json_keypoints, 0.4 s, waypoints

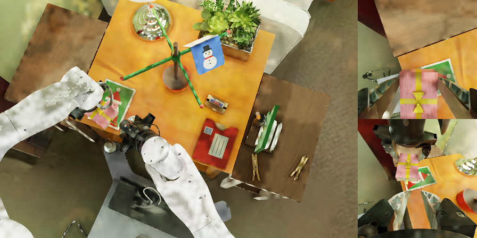R 396 192 108, 27 61 -74, 95 -29 11, 33. L 414 345 80, 5 19 -98, 96 -26 0, 72. Camera 224 -60 1336, 20 9 -98, 39 -92 0
{"right": {"points": [363.8, 118.0, 196.9, 371.2, 199.3, 105.0, 421.5, 183.8, 110.6]}, "left": {"points": [408.7, 322.3, 198.0, 458.8, 333.0, 80.1, 370.0, 357.2, 80.5]}}

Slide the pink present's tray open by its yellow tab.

{"right": {"points": [360.6, 130.1, 198.7, 361.4, 214.5, 109.6, 411.5, 200.0, 111.6]}, "left": {"points": [408.4, 321.8, 197.7, 438.6, 337.5, 79.9, 389.6, 351.0, 80.1]}}
